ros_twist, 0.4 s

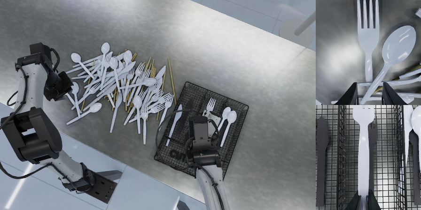R 342 -74 76, 49 1 -87, 4 -100 1, 7. L 253 446 59, -6 -9 -99, 88 -47 -1, 26. Camera 166 18 1002, 21 10 -97, 43 -90 0

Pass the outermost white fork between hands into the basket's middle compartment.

right_twist: {linear: {x: -0.001, y: 0.001, z: -0.067}, angular: {x: 0.01, y: -0.02, z: -0.01}}
right_gripper: {position: 0.000}
left_twist: {linear: {x: 0.001, y: 0.006, z: -0.075}, angular: {x: 0.01, y: -0.01, z: 0.00}}
left_gripper: {position: 0.026}
